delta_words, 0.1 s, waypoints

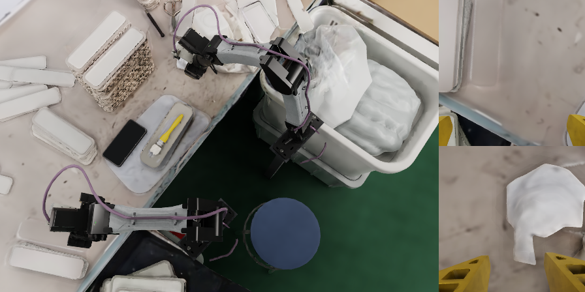R -93 1183 630, -34 90 27, 41 -12 90, 42. L -395 1056 71, -51 86 8, 15 0 99, 90. Camera 1260, 0 96 27, 100 0 0

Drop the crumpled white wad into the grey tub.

R down 6 away 11 tipaway 2 cw 1 tipleft 1 open 1 L left 1 away 1 tipaway 1
